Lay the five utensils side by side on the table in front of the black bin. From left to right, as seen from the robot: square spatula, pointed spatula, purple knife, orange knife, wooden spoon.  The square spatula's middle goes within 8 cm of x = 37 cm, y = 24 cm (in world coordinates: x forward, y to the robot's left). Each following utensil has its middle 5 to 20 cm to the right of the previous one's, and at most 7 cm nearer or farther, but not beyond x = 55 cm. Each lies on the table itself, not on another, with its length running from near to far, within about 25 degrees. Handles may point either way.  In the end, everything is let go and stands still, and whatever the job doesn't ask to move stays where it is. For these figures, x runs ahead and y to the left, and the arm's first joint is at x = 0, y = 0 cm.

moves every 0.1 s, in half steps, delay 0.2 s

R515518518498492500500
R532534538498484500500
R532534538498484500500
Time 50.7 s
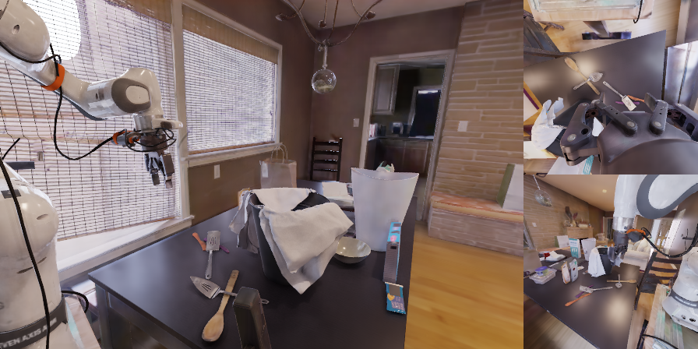C512 R425555441511599500430508571088e372460334

R539550545496478501491
R545558550496474499491
R552566553496470499493
R552574555494466499492
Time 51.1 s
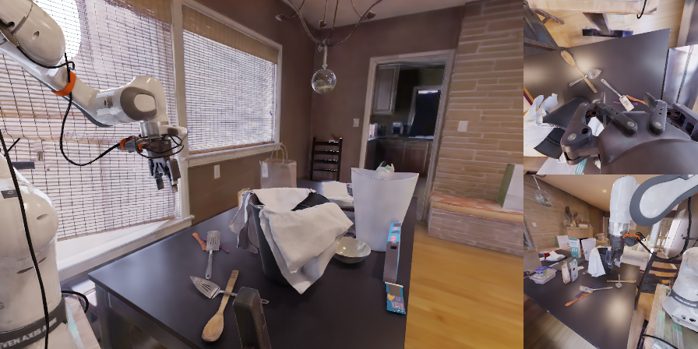C512 R429562447512599500422509562079e378458342

R550580556494462499492
R548576554494464499492
R546578552494462499491
R546578552494462499491
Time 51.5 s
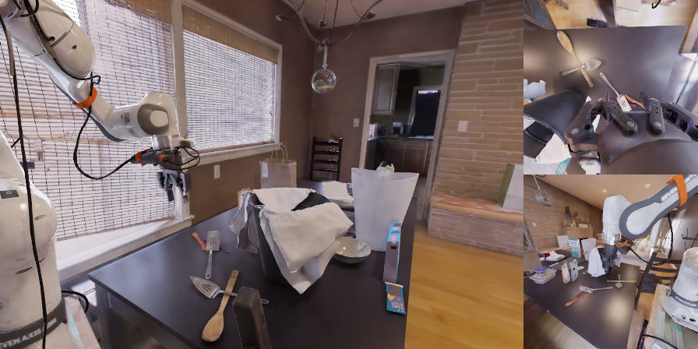C512 R434572453513599500414511550071e386456352

R541570549496464499493
R541574549496464499492
R541576549496462499492
R539572545496464499491
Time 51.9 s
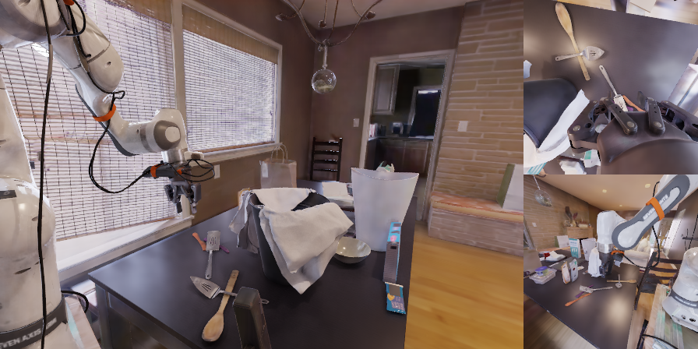C512 R439583460514599499407513534062e396457363

R541578545496464499491
R543582545498462498491
R541580545498464498493
R540584541498466498495
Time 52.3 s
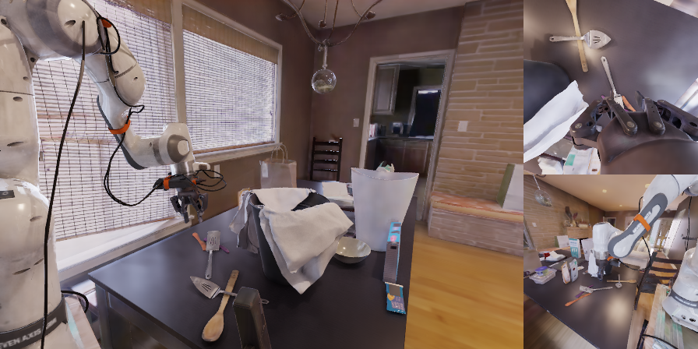C512 R443594465515599500403515517044e405460373

R537580537498468498495
R533572534498472498500
R528562528498476498500
R521540523500482498500
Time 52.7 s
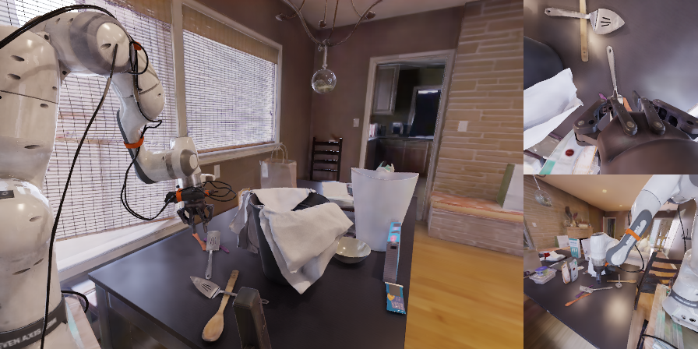C512 R447606469516599500401516502039e413465382

R519532520500486498500
R516526514502488498500
R514524512502488498500
R514524510502488498500
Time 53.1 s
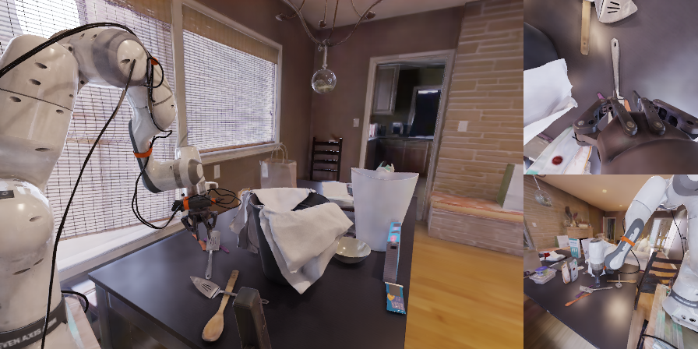C512 R449612472516599500401516496039e418469386

R511522509500490498500
R511520509500490498500
R511520509500490498500
R511518509502490498500
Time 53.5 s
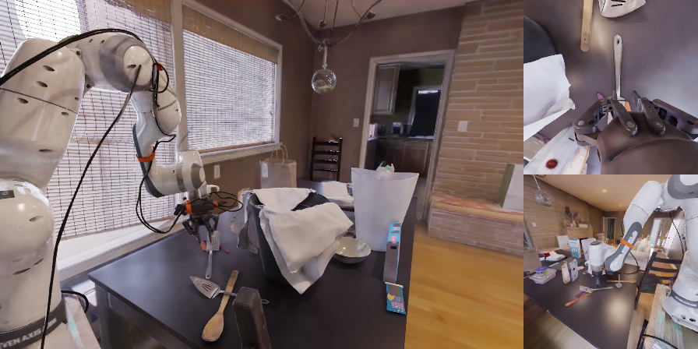C512 R450615472516599501402516492039e420471388

R509514509502492498500
R507508507502494498500
R507504505
R507500505
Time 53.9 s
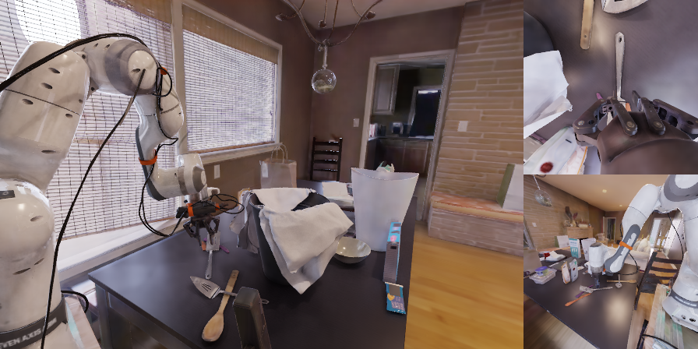C512 R451618473516599501402516490039e421472390

R507500505
R507500505
R506500503
hold
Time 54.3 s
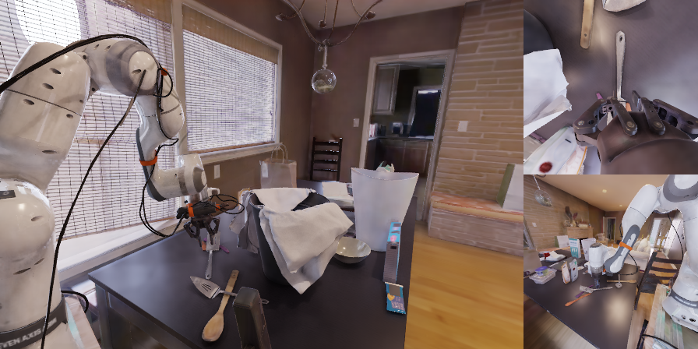C512 R451618473516599502402516489039e421473390

hold
hold
hold
hold
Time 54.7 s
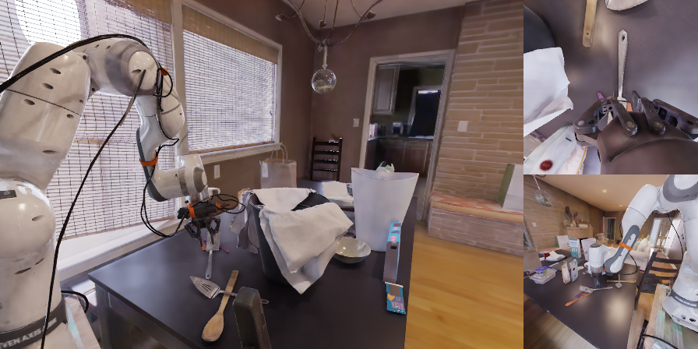C512 R452618473517599502402517488039e421473390

R504526501
R510552503
R513568504
R513574506
R509562507
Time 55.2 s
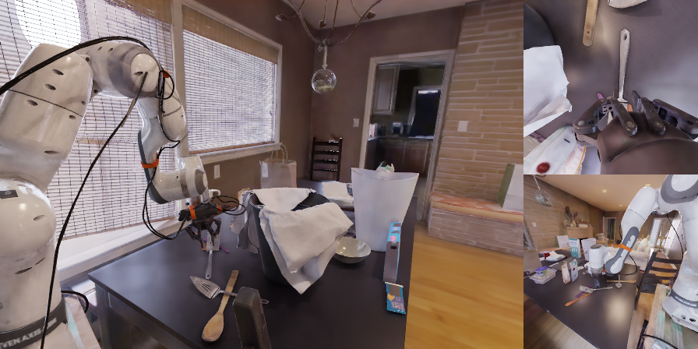C512 R453623473517599502402517486039e423476393

R507548509500506500500
R503528510500506500493
R501512508502506500493
R501504506502506498486
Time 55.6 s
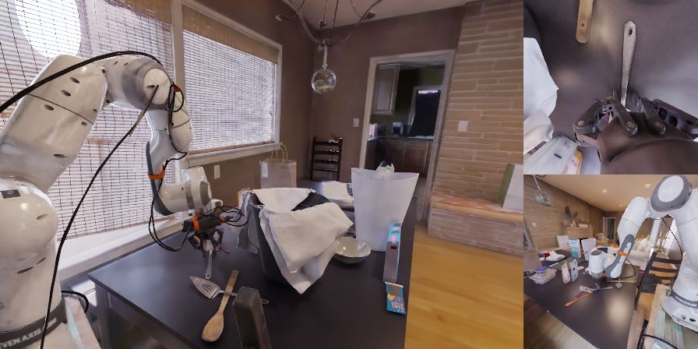C512 R454631474516599502402516486035e426480397

R498506500502506500492
R498506500500508500485
R498506498500508500492
R498506498500506500486
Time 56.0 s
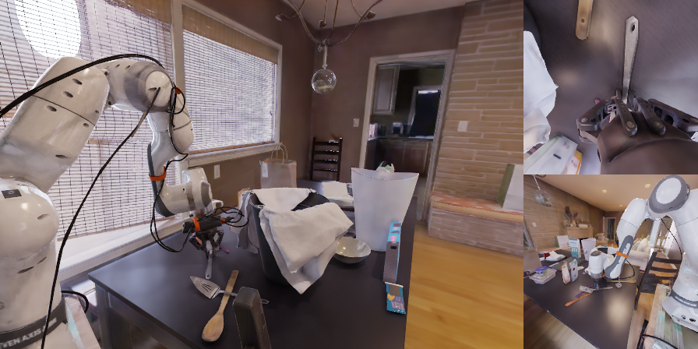C512 R455631474517599502402517487018e426481398

R498506498500504500493
R498506498500502500486
R498506498500500500488
R498496498498500500488
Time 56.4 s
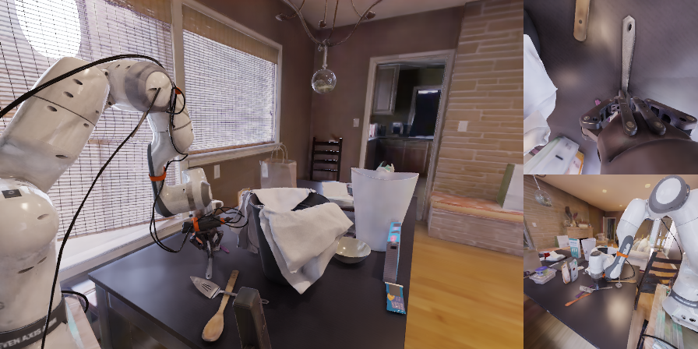C512 R454631474517599502402517488012e426481398

R495486497498500500488
R492470497
R485456496
R481444495
R479434493
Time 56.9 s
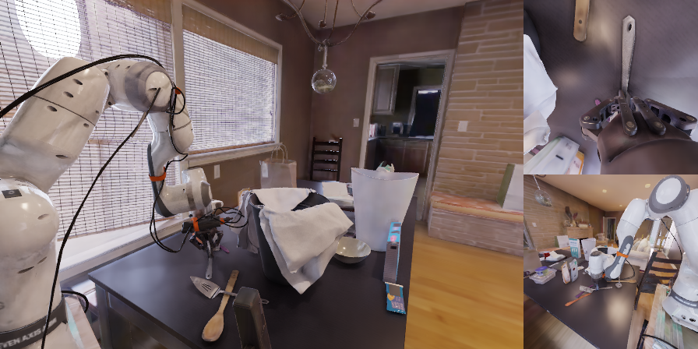C512 R454631474517599502402517488012e426480398

R484438488
R490446483
R495458478
R497466478
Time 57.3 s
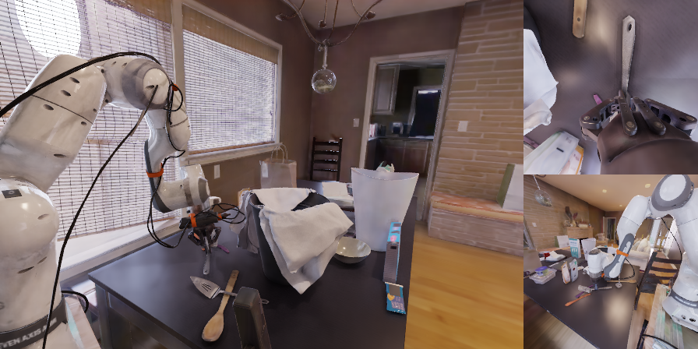C512 R452627476517598503402517489012e424479397

R497468480
R497468480
R498470484
R498474488
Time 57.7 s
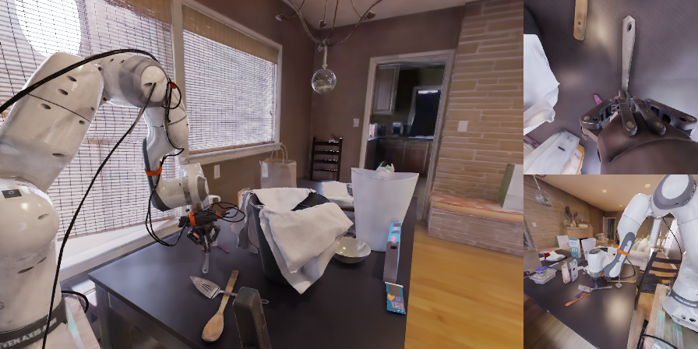C512 R451626475517599502402517490012e423477395

R499484492
R500494498
hold
R501508504
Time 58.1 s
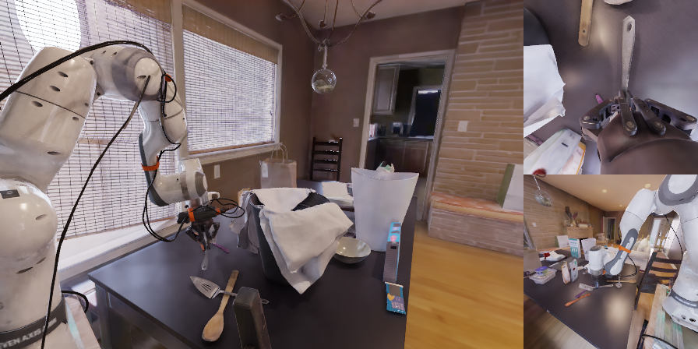C512 R451621473517598501402517488012e422475393

R501508506
R501508506
R501508506
R501508506
R501508506
R501506506
R503504508
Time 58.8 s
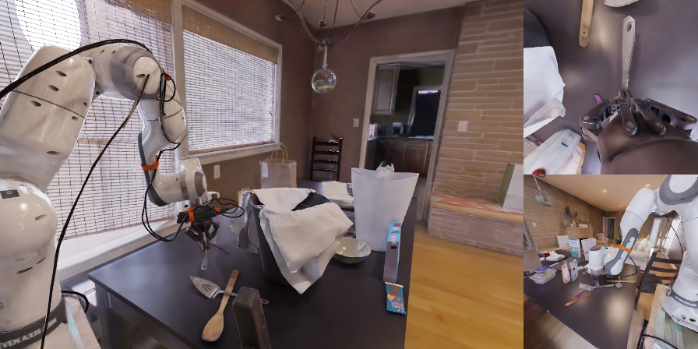C512 R451622473517599501402517488012e422475393

R503502508
R503500508
R503500504
hold
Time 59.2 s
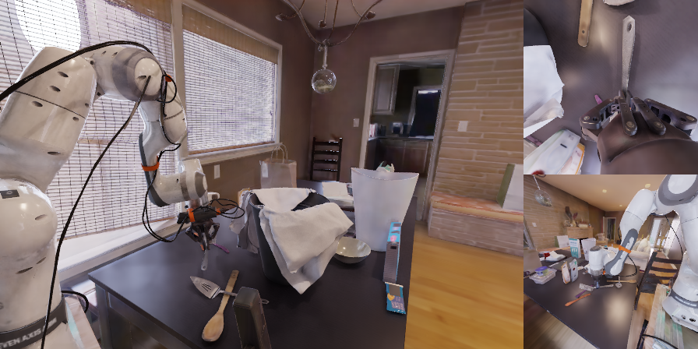C512 R451622473517599501402517488012e422475393

hold
hold
R481480493502514500490
R461462483502528500490
R436456473502544500490
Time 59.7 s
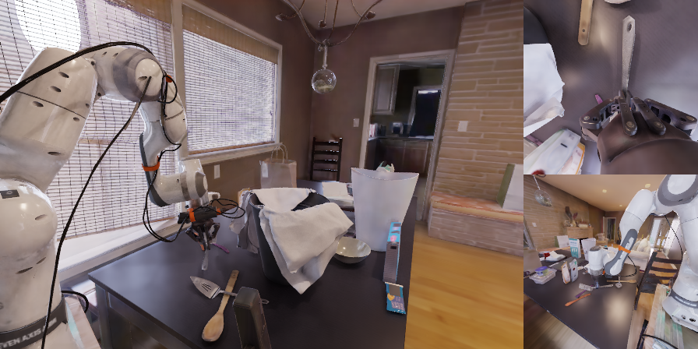C512 R451622474516599501402516491012e421475393

R416452459500552498490
R408456446497556496490
R407462440495558497490
R411470438495560497490
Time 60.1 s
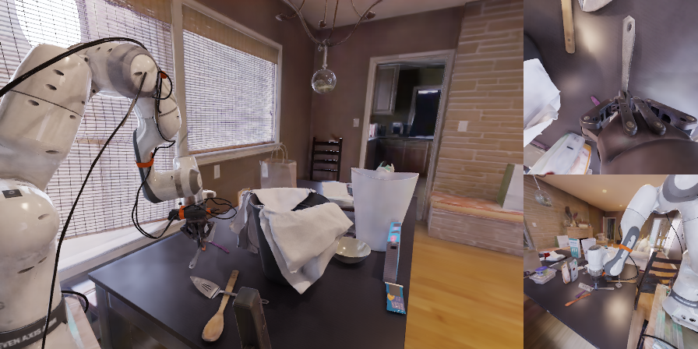C512 R442619473515599499402515510012e418472392

R417478439497562496490
R419488441497562496490
R419498441497562496490
R428514445497558496490
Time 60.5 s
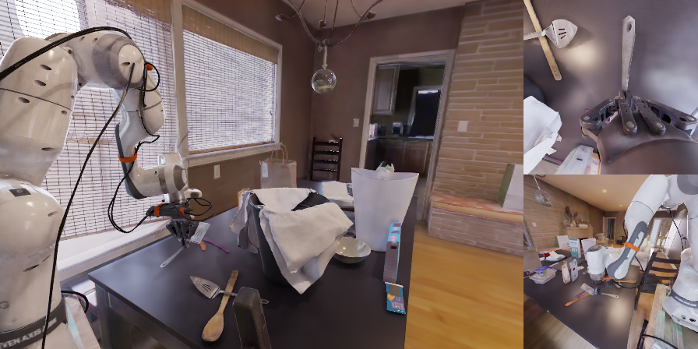C512 R428618466513599494410515541012e411469390

R439524450497552496490
R452528458497544496490
R472522470497532496490
R483526478500522498490
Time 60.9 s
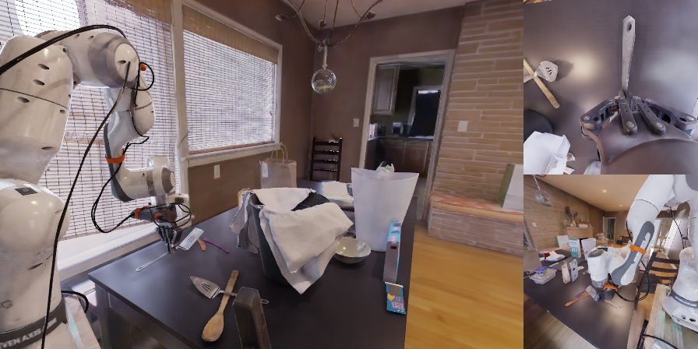C512 R419622461512599490421516559012e409469391

R490528485500516498490
R492530487500514498490
R492528489500512498490
R493526493501510496490
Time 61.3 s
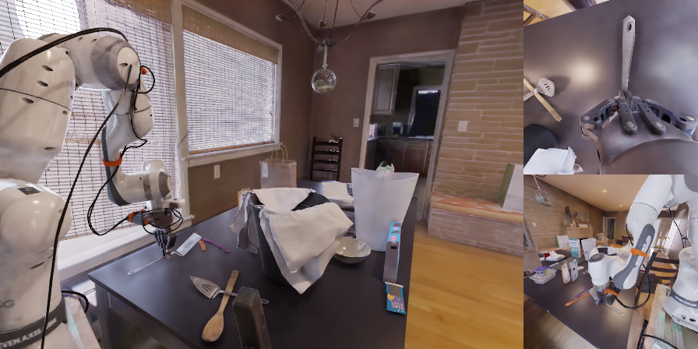C512 R417625459511599488426516565012e408470393

R495516497501506496490
R498514498501504496490
R500514500
R502518500
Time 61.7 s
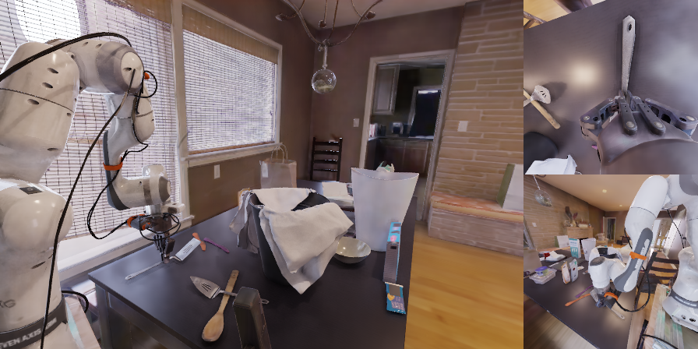C512 R416629458510599488427516567012e409472395

R502516500
R502512500501502496524
R500506502501502496524
R500502502501502496524
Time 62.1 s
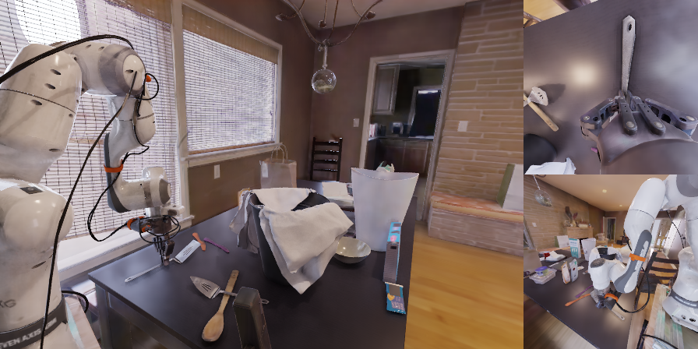C512 R416631458510599488427516567012e409473396

R500502500501504496515
R502502500499504496505
hold
hold
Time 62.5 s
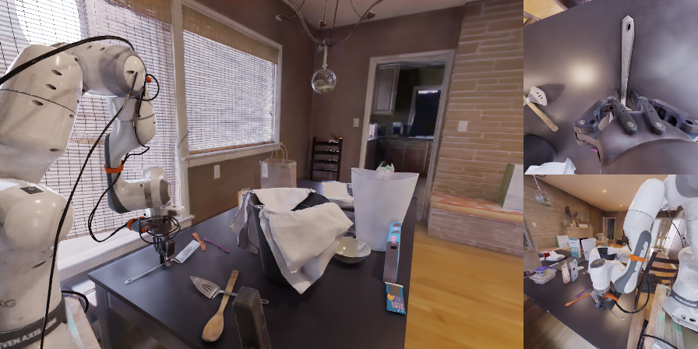C512 R416631458511599488428516568036e409473397

hold
hold
R502502498
R501502496
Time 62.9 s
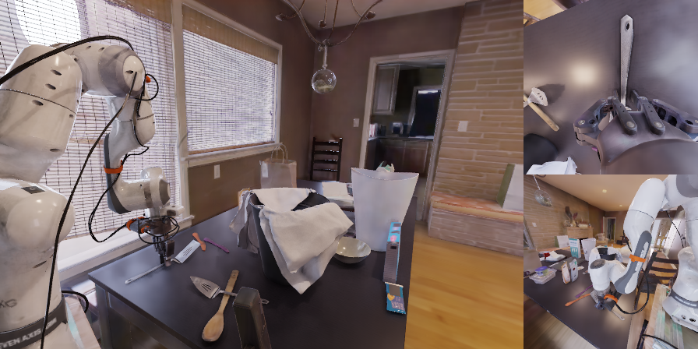C512 R416631458512599488429517568036e409473397

R501502496
R501502496
R501502496
R501502496
R501502496
R501502496
R500502498
R500502498
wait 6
R498480500
R496458501
R511424492502508500500
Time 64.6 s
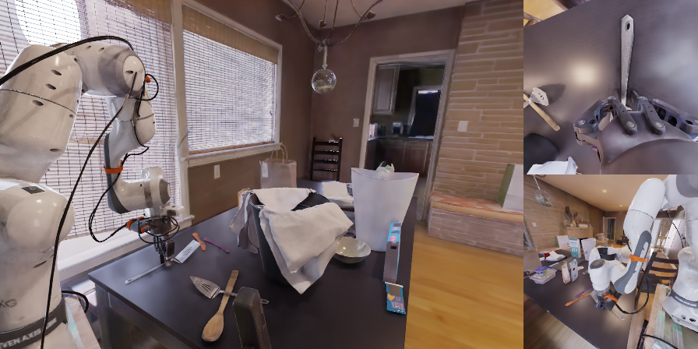C512 R416631458512598488429517568036e408472396

R526390486506516501500
R551384475510522501500
R567392458512526500500
R573410443514526500500
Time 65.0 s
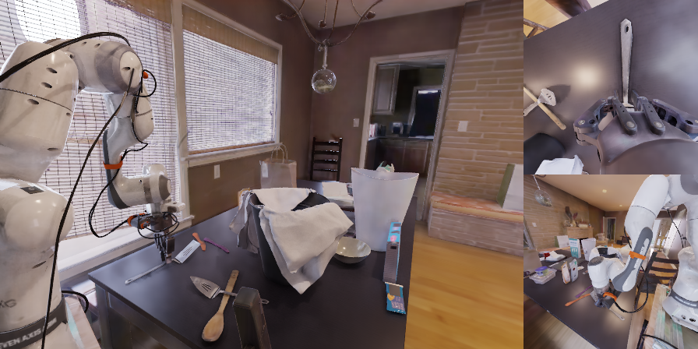C512 R420622457511598486436518575036e408469391

R552434450510518501500
R552448450512520500500
R556454452512524500500
R564456451514528498500
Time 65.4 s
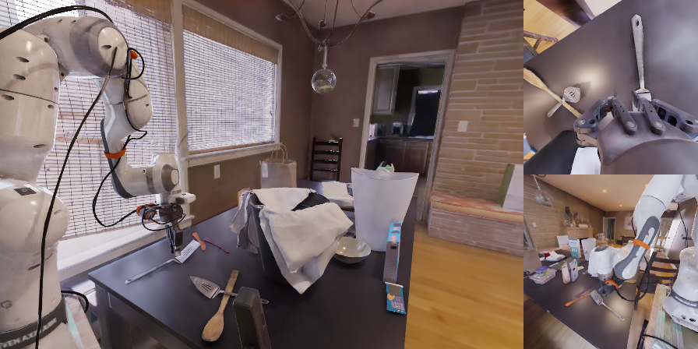C512 R429616451511599487445517582036e407464382

R574456449518532498500
R576458449518534496500
R570460452518534496500
R568462454518534496500
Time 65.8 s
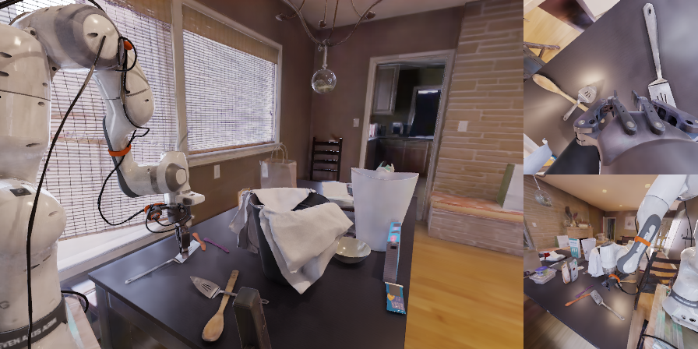C512 R440614443510599488458515589036e408462377

R571464456520536495500
R565466459519534493500
R569470456517536494500
R571470456517536492500
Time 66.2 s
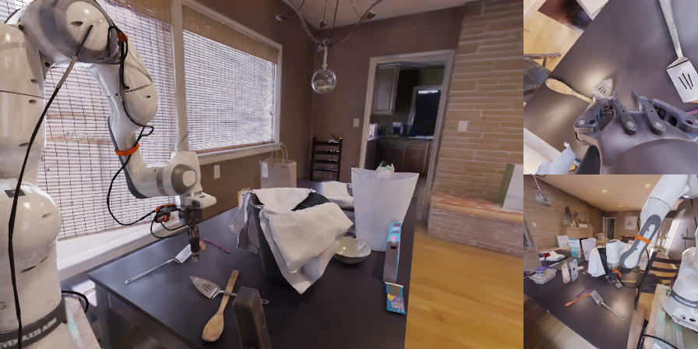C512 R452612436510599490474512596036e409461373

R569472458517534492500
R573474458517534490500
R575478455515534490500
R577480455515532490500
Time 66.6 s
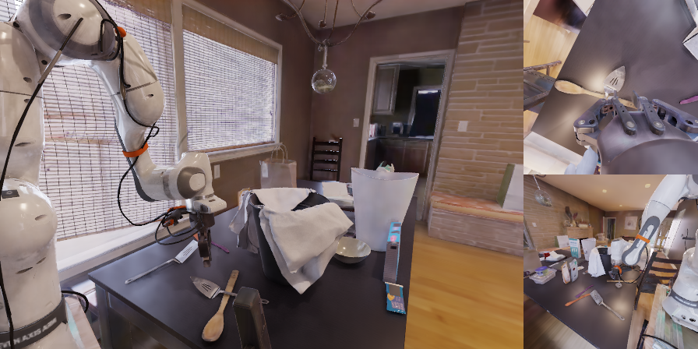C512 R464612427510599492495509599036e412461370

R577488457515532490500
R573496462513528490500
R564502469513524490500
R554504478511520492500
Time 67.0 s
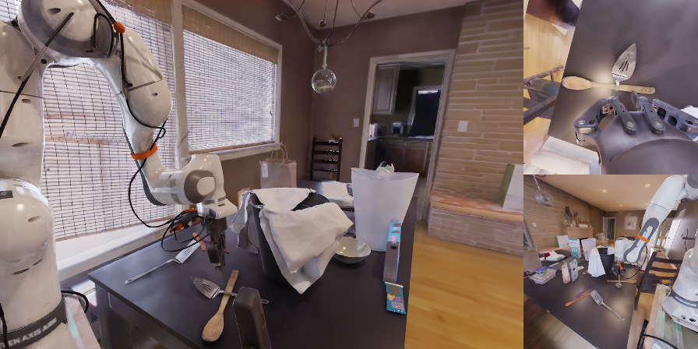C512 R475612419513599493511506599036e414461369

R539500493509514493500
R533504502509510495500
R529504508509508493500
R527506508509508495500
